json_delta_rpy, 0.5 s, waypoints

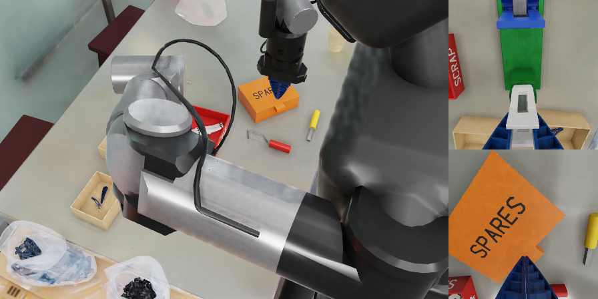R 247 -352 77, 0 0 -100, -100 -1 0, 0. L 408 -22 122, 0 1 -100, -11 99 1, 18. Camera 85 414 937, 22 -53 -82, -92 -38 0

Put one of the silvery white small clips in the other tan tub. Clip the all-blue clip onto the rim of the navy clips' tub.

{"right": {"position": {"x": 52.5, "y": -1.4, "z": 15.4}, "rotation": {"roll": -3.9, "pitch": -2.8, "yaw": 10.0}, "grip": 0.28}, "left": {"position": {"x": -10.3, "y": 1.9, "z": 40.1}, "rotation": {"roll": -1.1, "pitch": 0.0, "yaw": -8.1}, "grip": 0.45}}
